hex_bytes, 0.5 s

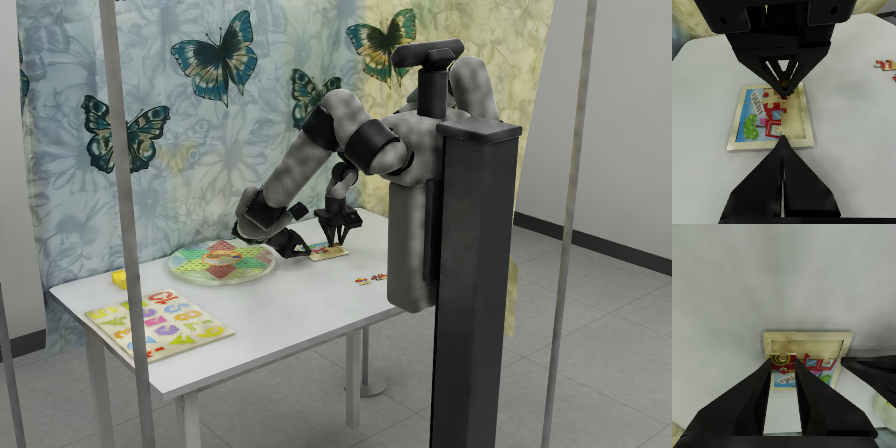R -1 788 2019, 0 100 0, -87 0 -49, 27. L -77 802 1982, 73 55 42, 46 6 -88, 0. Camera 818, 0 34 94, 100 0 0

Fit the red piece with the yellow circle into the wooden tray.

7667D580E800800800C1F8037FA8047F17F6806FFF
